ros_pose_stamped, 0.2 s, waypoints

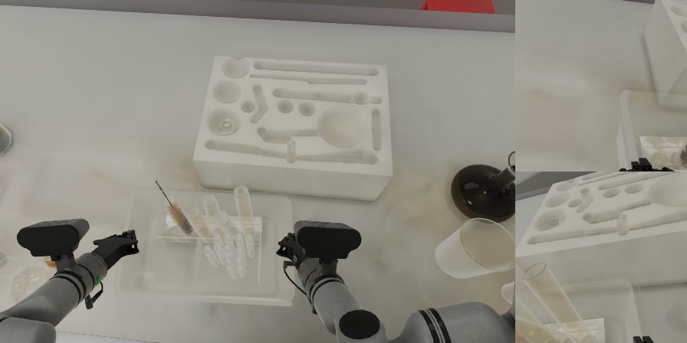R 354 -15 135, 60 25 -76, 8 -96 -26, 3. L 326 327 134, 63 -1 -78, 8 -99 8, 4. Camera 149 17 860, 44 7 -90, 11 -99 -2
right_pose: {position: {x: 0.3545, y: -0.0154, z: 0.1346}, orientation: {x: -0.938, y: 0.004, z: -0.318, w: 0.135}}
right_gripper: {position: 0.0034}
left_pose: {position: {x: 0.3261, y: 0.3268, z: 0.1345}, orientation: {x: 0.941, y: 0.050, z: 0.333, w: 0.025}}
left_gripper: {position: 0.0040}

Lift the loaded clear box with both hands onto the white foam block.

right_pose: {position: {x: 0.3548, y: -0.0165, z: 0.1411}, orientation: {x: -0.938, y: 0.006, z: -0.319, w: 0.133}}
right_gripper: {position: 0.0000}
left_pose: {position: {x: 0.3287, y: 0.3262, z: 0.1399}, orientation: {x: 0.941, y: 0.046, z: 0.333, w: 0.026}}
left_gripper: {position: 0.0000}
